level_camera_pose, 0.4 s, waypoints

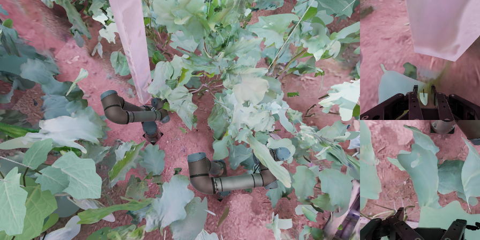R 627 1425 301, 13 98 16, -78 0 62, 88. L -215 1696 839, -48 85 22, 41 -1 91, 30. Camera 1758, 0 92 38, 100 0 0
R657856325513598516422500562088 L446924460452585522541499591030

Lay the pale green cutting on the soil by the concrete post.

R662905302473594479418489556088
